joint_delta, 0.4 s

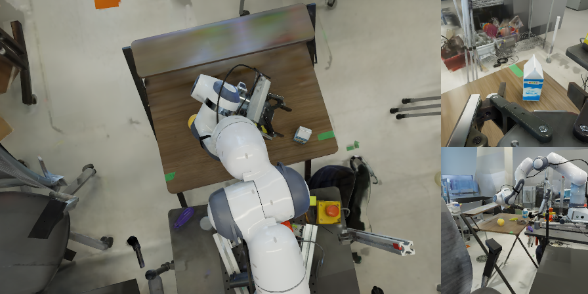R joints 11 56 -1 -86 -50 91 -31, 564 -108 108, -36 -84 -41, -92 40 -2, 88. Camera 283 130 1367, 18 -1 -98, -10 -100 -1

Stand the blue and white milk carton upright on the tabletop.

R492500509510509489487500
